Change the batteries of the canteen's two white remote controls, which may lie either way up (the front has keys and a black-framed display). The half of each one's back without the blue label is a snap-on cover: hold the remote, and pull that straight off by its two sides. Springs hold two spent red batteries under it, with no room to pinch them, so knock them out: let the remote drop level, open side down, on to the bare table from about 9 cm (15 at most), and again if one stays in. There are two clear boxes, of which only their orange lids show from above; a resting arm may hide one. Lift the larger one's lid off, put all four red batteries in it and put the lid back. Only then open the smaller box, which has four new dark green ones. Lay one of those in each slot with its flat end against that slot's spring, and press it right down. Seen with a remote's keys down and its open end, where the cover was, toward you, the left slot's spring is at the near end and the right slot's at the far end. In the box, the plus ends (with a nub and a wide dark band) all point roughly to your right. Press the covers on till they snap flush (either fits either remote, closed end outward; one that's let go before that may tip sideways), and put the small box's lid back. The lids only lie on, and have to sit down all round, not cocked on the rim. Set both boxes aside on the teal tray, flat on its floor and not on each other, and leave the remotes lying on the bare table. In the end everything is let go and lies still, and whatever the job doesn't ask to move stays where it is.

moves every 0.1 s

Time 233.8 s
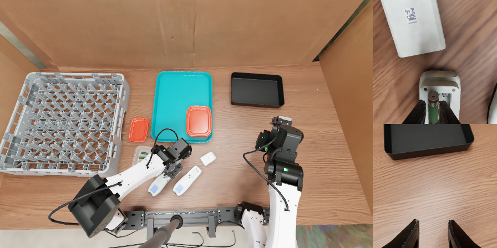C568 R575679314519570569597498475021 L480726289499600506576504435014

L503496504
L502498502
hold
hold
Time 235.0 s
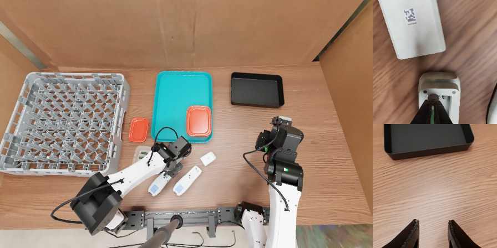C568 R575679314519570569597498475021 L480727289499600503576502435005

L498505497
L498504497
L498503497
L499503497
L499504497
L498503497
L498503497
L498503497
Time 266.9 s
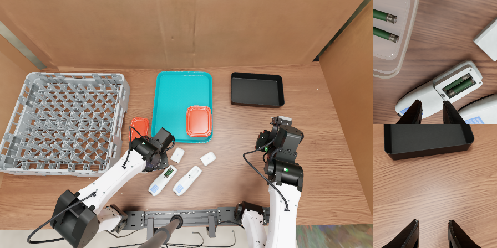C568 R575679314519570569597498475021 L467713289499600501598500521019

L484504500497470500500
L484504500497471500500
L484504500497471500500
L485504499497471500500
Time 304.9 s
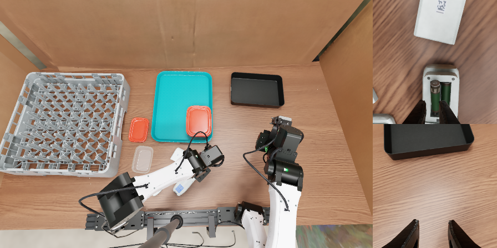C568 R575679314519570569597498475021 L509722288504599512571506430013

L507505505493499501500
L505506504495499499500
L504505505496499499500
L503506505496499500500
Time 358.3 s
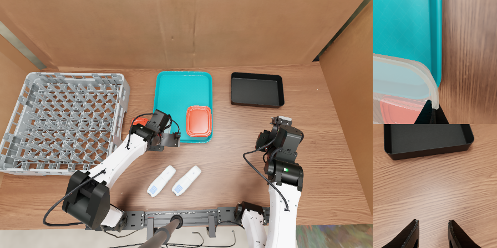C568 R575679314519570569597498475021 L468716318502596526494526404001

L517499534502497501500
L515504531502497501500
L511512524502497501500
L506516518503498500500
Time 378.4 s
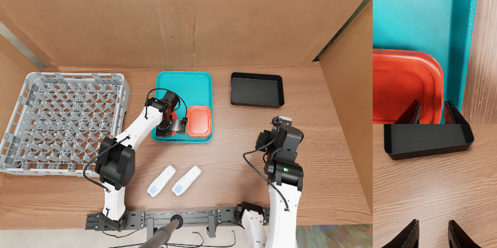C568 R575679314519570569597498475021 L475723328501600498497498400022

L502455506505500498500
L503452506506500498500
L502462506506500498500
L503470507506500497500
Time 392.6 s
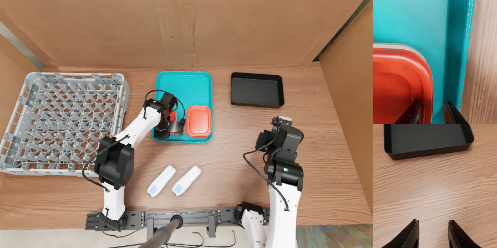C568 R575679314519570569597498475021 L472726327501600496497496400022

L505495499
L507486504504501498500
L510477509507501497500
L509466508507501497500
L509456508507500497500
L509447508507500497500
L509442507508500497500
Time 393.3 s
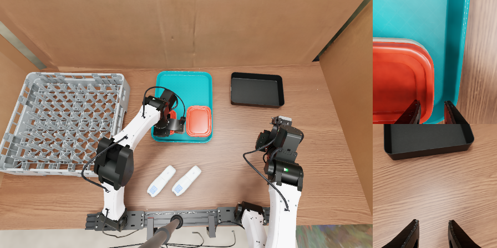C568 R575679314519570569597498475021 L472720328501600496497496400022

L509452507508501497500
L509464506508501497500
L508474504506500497500
L507477503505500498500
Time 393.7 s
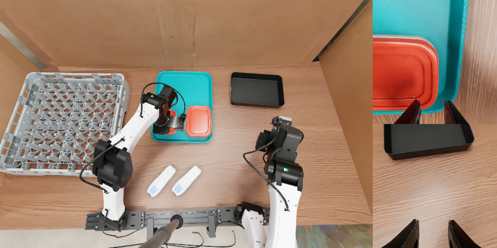C568 R575679314519570569597498475021 L473715329502600498497498400022

L507477503505500498500
L507477503505500498500
L506480503505500498500
L503486502504500498500
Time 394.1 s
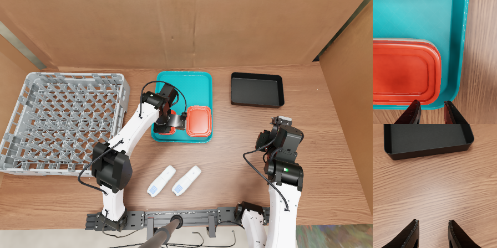C568 R575679314519570569597498475021 L475710330503600502496502400022

L501493501
hold
hold
L499502500
hold
hold
hold
hold
L499502500
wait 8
L496498497498500503500
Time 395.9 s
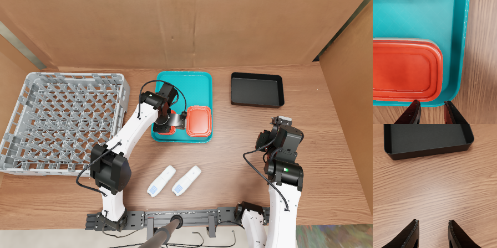C568 R575679314519570569597498475021 L475709330504600503497503400022

L493494495496500505500
L495497498497500504500
L497505504500499503500
L497513503499499504500
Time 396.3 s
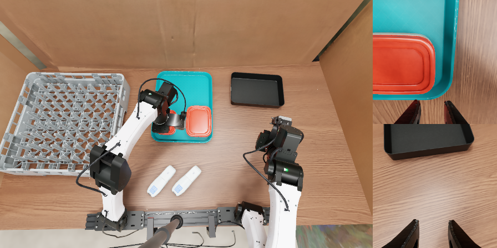C568 R575679314519570569597498475021 L474706328502600500497500400022

L496516501498500504500
L495518501498500504500
L495517500498500504500
L495516500498499504500
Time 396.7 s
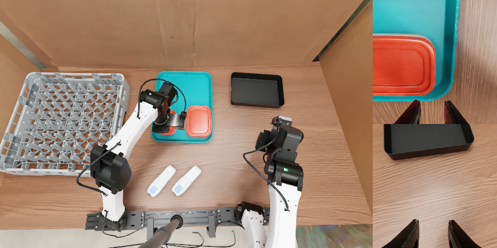C568 R575679314519570569597498475021 L474707328502600500497500400022

L495515499498499504500
L495514500498500504500
L495514500498500504500
L495514500498500504500
L496512500498500504500
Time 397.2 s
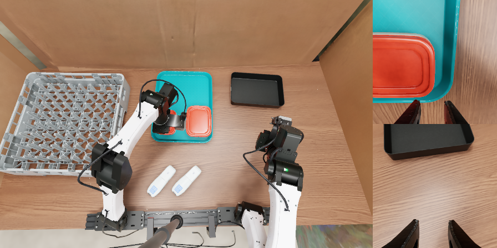C568 R575679314519570569597498475021 L473709328501600499497499400022

L497508499
L498503500
hold
hold
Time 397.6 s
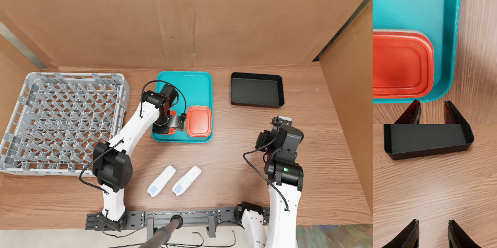C568 R575679314519570569597498475021 L472711328498600498497498400022

hold
L500512501
L499522502
L498525500499499500500
L497523499
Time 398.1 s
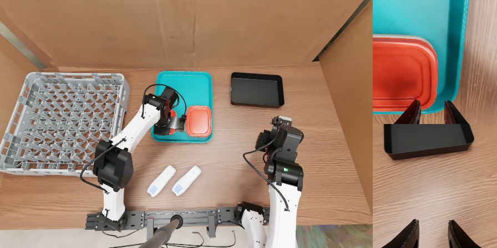C568 R575679314519570569597498475021 L473716329499600499497499400022

L498519499
L498516499
L498511499
L498509499
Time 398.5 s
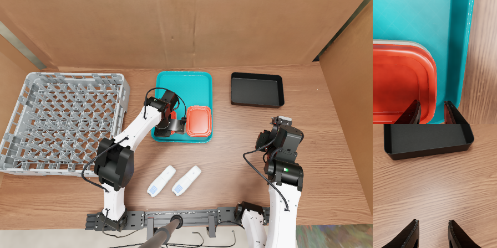C568 R575679314519570569597498475021 L473722328499600498497498400022

L499509499
L499510499
L498510499
L498510500
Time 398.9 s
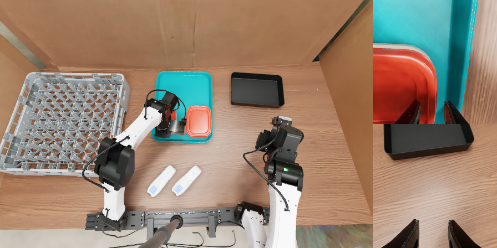C568 R575679314519570569597498475021 L473725328499600498497498400022

L498508500
L499505499
L499503499
L499502500
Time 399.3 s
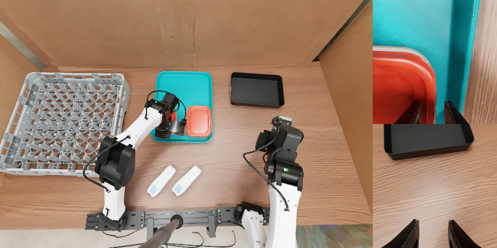C568 R575679314519570569597498475021 L473726328499600498497498400022

L499502500
L498502500
L499502500
hold
L499501500500500500486
L499501500500500500486
L499501498499500500494
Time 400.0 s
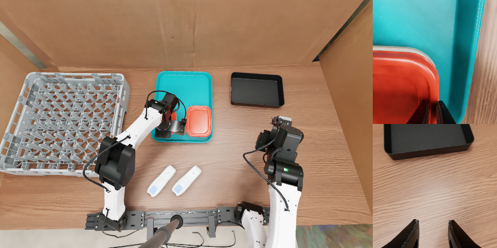C568 R575679314519570569597498475021 L473726329499600499497499400009

L499501497
L499501497
L499501497
L501492502502500499500
L504482507504500498500
L504473507504500498500
L504464508505500497500
L506458519503500498500
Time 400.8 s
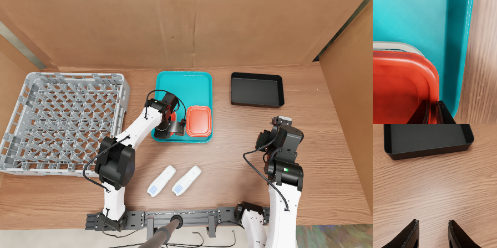C568 R575679314519570569597498475021 L472723327497600496497496400009

L509454530503500498500
L510465531504499497500
L506483519504500498500
L503494509503500498500
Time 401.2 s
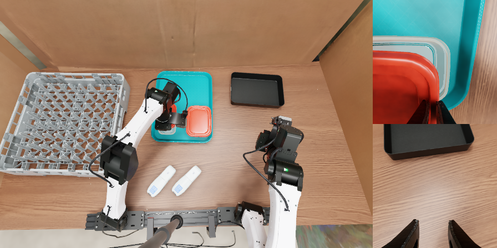C568 R575679314519570569597498475021 L473716333497600496497496400009

L503495508503500498500
L503497507503500498500
L503500506503500498500
L502501505
L501499504
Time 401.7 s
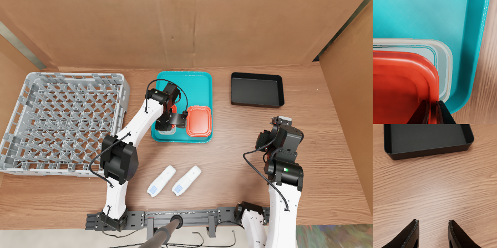C568 R575679314519570569597498475021 L474718333497600496497496400009

L502495505
L502494506
L502494506
L502494506
L502494505
L502494505
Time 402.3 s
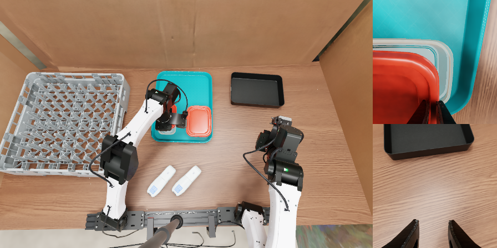C568 R575679314519570569597498475021 L474718333497600497498497400009

L502494504
L502494504
L502494504
L502495503
L502497501
L501498500
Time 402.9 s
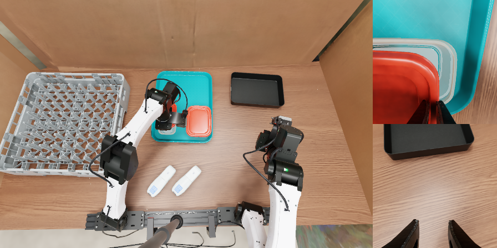C568 R575679314519570569597498475021 L474717334498600498498498400009

L501498500
L501498500
L501498500
L501498500
L501498500
L500498500
L500498500
L500498500
L500498500
L500498500
L500498500
L500498500
L501502491499500499500
L502505484
L502508477498500498500
L500507479497499499500
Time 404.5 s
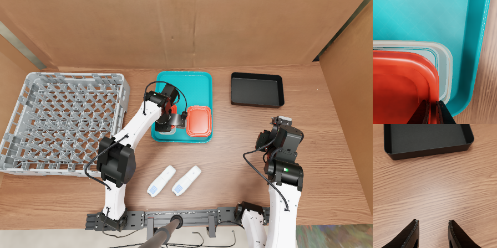C568 R575679314519570569597498475021 L474718332501600500497500400009

L500511484497499500500
L501514487497499500500
L500515487497499501500
L500512487497499501500
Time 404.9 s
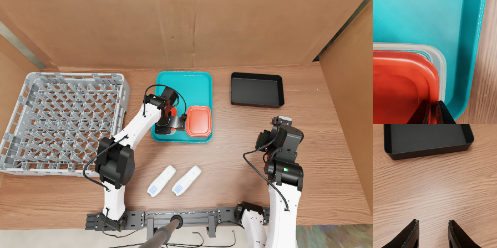C568 R575679314519570569597498475021 L474721331501600499498499400009

L501510489497499501500
L501511490
L501512491
L500515489497500501500
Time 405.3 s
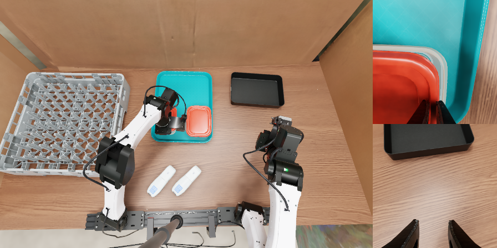C568 R575679314519570569597498475021 L474722331502600500498500400009

L500513489497500501500
L500511488496500502500
L500508489497499502500
L500508490497499502500
L500508490497499502500
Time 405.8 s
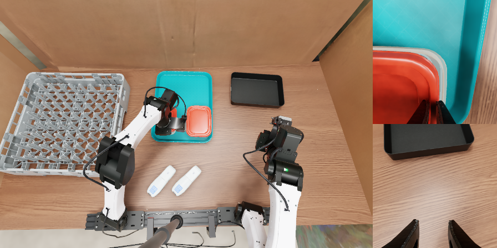C568 R575679314519570569597498475021 L474723331502600500498500400009

L500508490497500502500
L501507491497500501500
L501504494
L501503497
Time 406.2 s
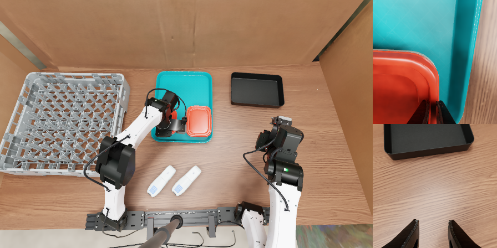C568 R575679314519570569597498475021 L474724329501600498498498400009

L500502498
L500502499
hold
L500501500500500500514
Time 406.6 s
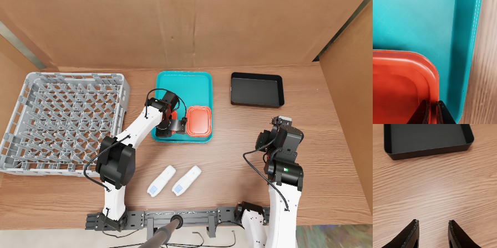C568 R575679314519570569597498475021 L474725329501600497498497400011

L500501500500500500514
L500501499500500500508
hold
hold
